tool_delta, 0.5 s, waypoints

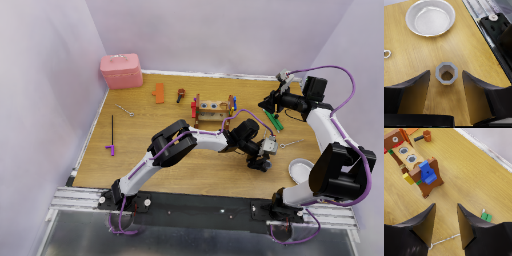R 312 638 551, -66 37 65, 70 0 71, 39. L 328 784 333, 86 35 -38, -40 0 -91, 58. Camera 843, 1 84 54, 100 -2 0

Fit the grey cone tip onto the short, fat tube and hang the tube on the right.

R500500500500500500501 L500499500500500500460
